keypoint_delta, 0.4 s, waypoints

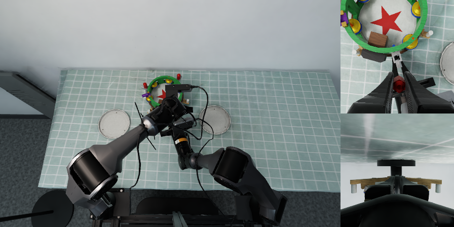R 6 805 322, -29 27 92, -95 0 -30, 8. L 8 689 301, -1 93 37, 100 0 3, 15. Camera 851, 0 92 39, 100 0 0

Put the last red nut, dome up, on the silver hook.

R501498499493500498509500503 L500500500485500500515500500
